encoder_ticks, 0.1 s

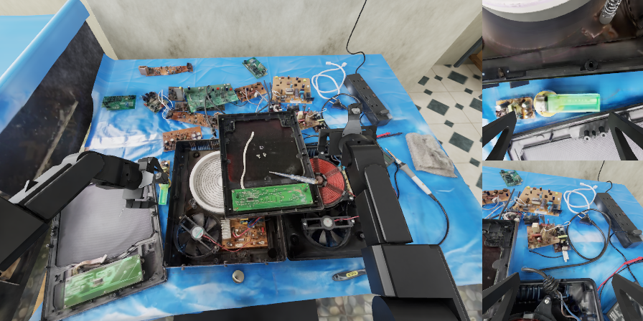R joints -6 9 1 -86 0 -1 34, 609 -271 165, 85 -10 -52, -3 -99 14, 99. L joints 19 -40 -37 74 -17 -59 -7, 478 282 54, 16 -34 -93, -98 4 -19, 99. Torso joints 33. Base. Camera 218 26 673, 50 -1 -87, 0 -100 0
1984,2146,2056,1066,2044,2032,2435,99,2267,1588,1626,2893,1860,1379,1966,99,33,0,0,2048

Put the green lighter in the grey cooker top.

1984,2146,2056,1066,2044,2032,2435,99,2267,1595,1626,2886,1857,1385,1966,99,33,0,0,2048
